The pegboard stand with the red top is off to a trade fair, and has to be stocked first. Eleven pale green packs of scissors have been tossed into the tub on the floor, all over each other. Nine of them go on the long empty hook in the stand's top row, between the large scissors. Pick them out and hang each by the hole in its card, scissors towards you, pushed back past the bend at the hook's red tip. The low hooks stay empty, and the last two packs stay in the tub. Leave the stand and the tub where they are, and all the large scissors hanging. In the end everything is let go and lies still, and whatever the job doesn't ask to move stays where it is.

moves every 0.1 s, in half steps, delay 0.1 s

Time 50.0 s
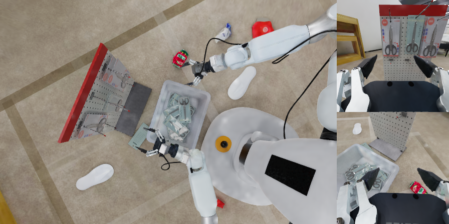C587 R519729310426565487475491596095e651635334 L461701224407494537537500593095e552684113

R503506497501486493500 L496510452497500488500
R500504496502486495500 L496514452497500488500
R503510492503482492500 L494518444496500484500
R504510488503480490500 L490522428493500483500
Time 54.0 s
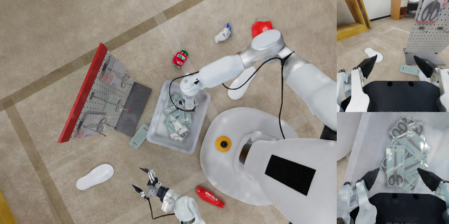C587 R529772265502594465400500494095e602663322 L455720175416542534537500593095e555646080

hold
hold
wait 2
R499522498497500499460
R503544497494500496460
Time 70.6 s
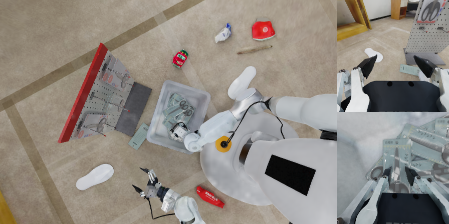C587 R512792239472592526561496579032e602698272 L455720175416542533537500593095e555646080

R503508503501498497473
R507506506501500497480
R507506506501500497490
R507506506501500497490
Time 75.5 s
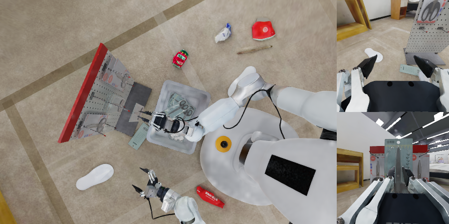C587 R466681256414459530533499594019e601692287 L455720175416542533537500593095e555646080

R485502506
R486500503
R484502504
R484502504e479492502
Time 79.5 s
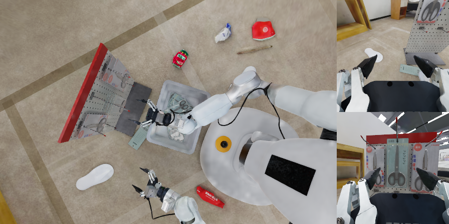C587 R458691261409467524527496596094e598689291 L455720175416542533537500593095e555646080

R537536500499490481500
R535538501498490479500
R537554500495486472500
R531536502497490482500
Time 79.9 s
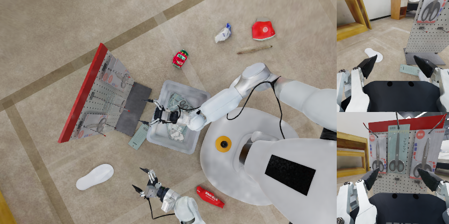C587 R465701262403485517517495598095e607687300 L455720175416542533537500593095e555646080

R531536502499490481500
R538552497497486471500
R532538504500490478500e539486527
R532534504501490480500e538486523
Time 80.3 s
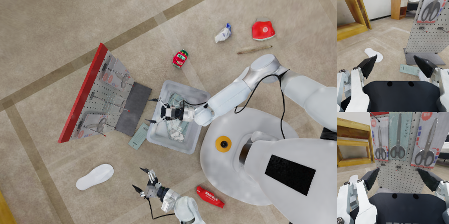C587 R471710262400500509509494599095e614683307 L455720175416542533537500593095e555646080

R538550502498488473500
R529536508499492481500
R528534506501490480500
R537552500499486472500
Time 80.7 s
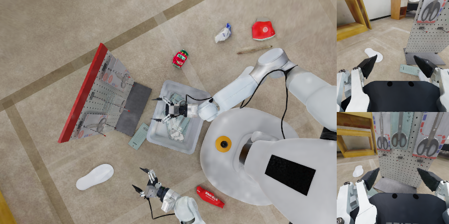C587 R478720262402520500499494600095e621678313 L455720175416542533537500593095e555646080

R528534506501492482500
R528534506501492482500
R537550500501486471500
R526534506502490480500
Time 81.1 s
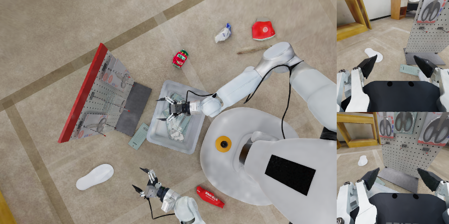C587 R484729263407536493491495599095e623674317 L455720175416542533537500593095e555646080

R525530509503492481500
R538550502502488473500
R528536504503490481500
R526536506505490481500
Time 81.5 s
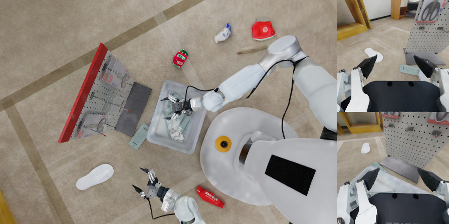C587 R490737264414549488483495598095e625670321 L455720175416542533537500593095e555646080

R536552503506486472500e504488509
R525534507505492481500e504494505
R523534510504492483500
R538554504506488474500
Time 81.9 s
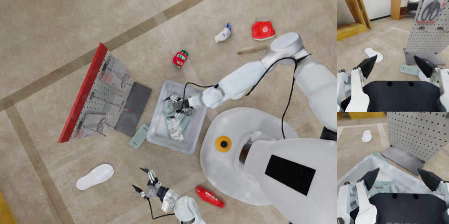C587 R497746264425564483474495596095e624668322 L455720175416542533537500593095e555646080

R525540509507492480500
R522534506508490482500
R535552505508486473500
R524538505505492481500
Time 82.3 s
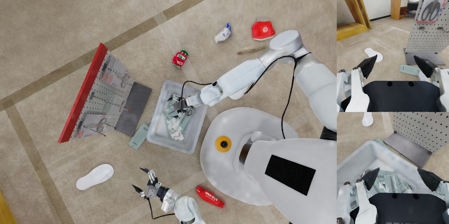C587 R503755266438576481466495594095e621666323 L455720175416542533537500593095e555646080

R521536504506492482500
R535550501509486475500
R523536504508490482500e463482509
R517530504507492484500e459478510
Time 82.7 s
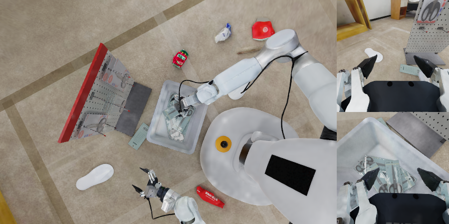C587 R508762266449584481460497592095e617665324 L455720175416542533537500593095e555646080

R523536504508490482500
R523536504506490482500
R513524501504492488500
R510520503504494490500e464478506
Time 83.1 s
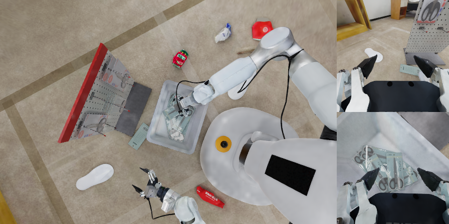C587 R512769267460590481454498589095e610662325 L455720175416542533537500593095e555646080

R509518501505494491500e460474508
R508516503506494493500
R510514503504496494500
R511514500501496493500e469480504
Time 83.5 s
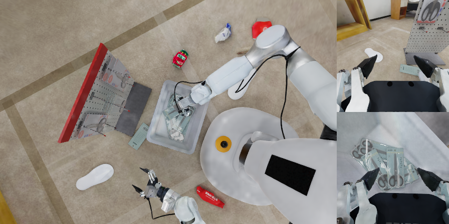C587 R515772267467593482451499587095e604658325 L455720175416542533537500593095e555646080

R508514499501496493500e463474504
R504512505504496494500
R503510503503496497500
R504506498e481486501
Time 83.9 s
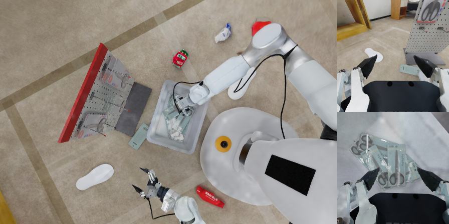C587 R516774267470594482449500586095e600656326 L455720175416542533537500593095e555646080

Re484486502
hold
hold
hold
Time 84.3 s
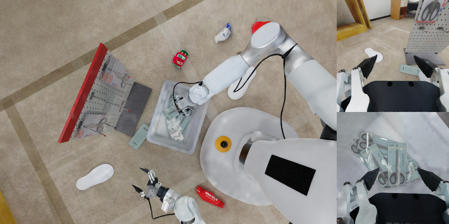C587 R516774267470594482449500586095e599655326 L455720175416542533537500593095e555646080

hold
hold
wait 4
R490520497500500496460
R482542494500500494460
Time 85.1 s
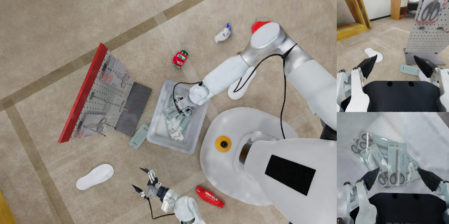C587 R515777267472594482449501586078e595656324 L455720175416542533537500593095e555646080

R480562493500500494460
R485574495500500494467e443518461
R494558496501500493479e448506469
R497544503503498497488
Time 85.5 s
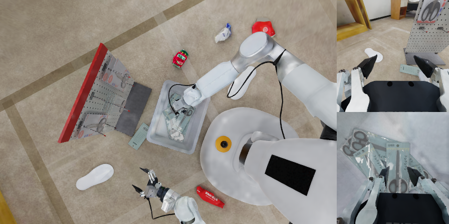C587 R513788265475595482449503586039e589659319 L455720175416542533537500593095e555646080

R497540503
R506534504
R509524501e483498490
R502512499e480490493
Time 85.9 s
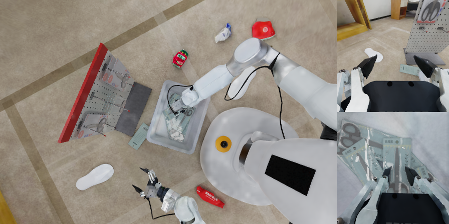C587 R511793265475595482449503586035e585660316 L455720175416542533537500593095e555646080

R506512504
R509512505501500497472
R510512504501500497472
R512510508504500498480
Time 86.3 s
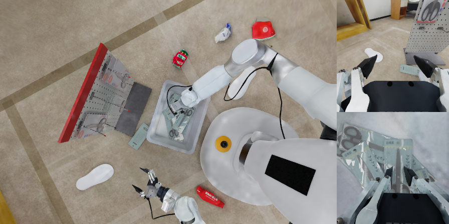C587 R511793265474595481449503586018e583659315 L455720175416542533537500593095e555646080

R512510508502500499490
R514510507501500497490
R514510507501500497490
R513496505
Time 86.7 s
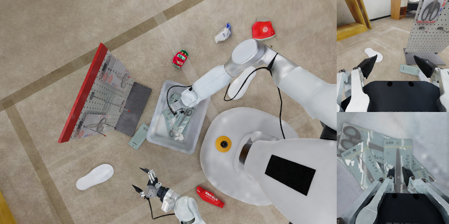C587 R510793265474595481449503586018e584659316 L455720175416542533537500593095e555646080

R513484505
R509460505
R500440504e495452526
R494436502e493448525
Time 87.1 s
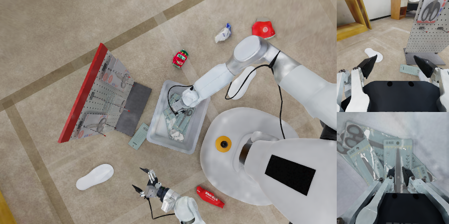C587 R512785265475595482449503586018e584654319 L455720175416542533537500593095e555646080

R495440504
R501466502
R501488502
hold
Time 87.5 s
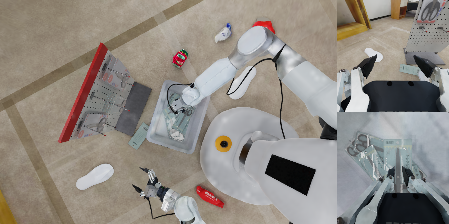C587 R512779265475595482448502586018e584649321 L455720175416542533537500593095e555646080

hold
hold
hold
hold
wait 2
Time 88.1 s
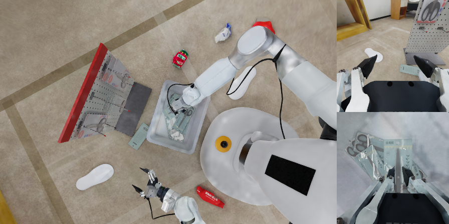C587 R512779266475595482449502586018e586649323 L455720175416542533537500593095e555646080

hold
R496468500497504510490
R489438500495510519490
R482416499490514528490
R476408495489516532490
R477414492490516534490e560484530
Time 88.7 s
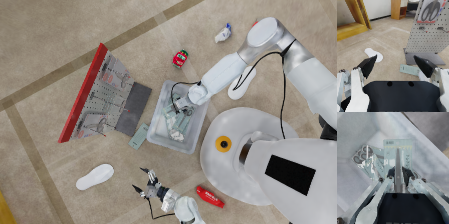C587 R508765266457588481457498590018e594646328 L455720175416542533537500593095e555646080

R479424485490516534490
R481432484489518532490
R481432484489518532490
R481432484490516534490
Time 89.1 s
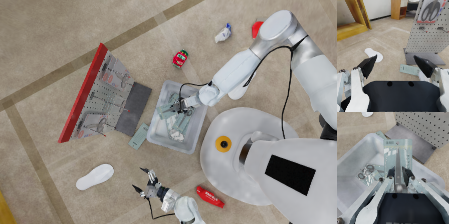C587 R501748264431571483471495596018e604646331 L455720175416542533537500593095e555646080

R478432483492516533490
R480434482492518533490
R477432481492518533490e522534491
R479434480494516533490e518540486
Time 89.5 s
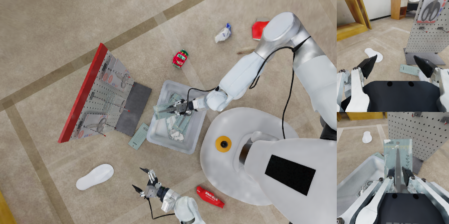C587 R496733262414550491486493599018e608651330 L455720175416542533537500593095e555646080

R476432479492516533490
R476432478495516535490
R476432478497516534490
R477434475497516534490
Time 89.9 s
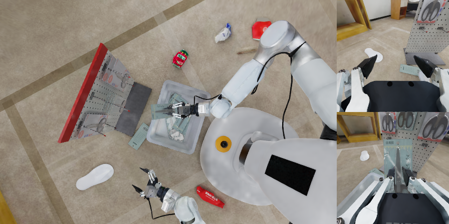C587 R491718259404527501500494600018e607659326 L455720175416542533537500593095e555646080

R474434478497516536490
R475436480499516535490e483558457
R475436480501518534490e482560451
R473436483501518534490
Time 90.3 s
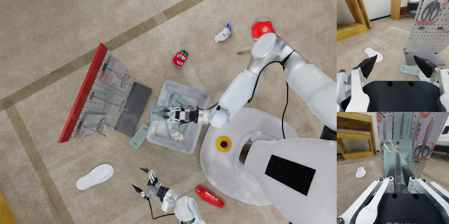C587 R486704257401501514514495599018e603668318 L455720175416542533537500593095e555646080

R473436481501518534490
R473436483503518533490
R473436481503518533490e492566428
R469434482504518535490e500570420
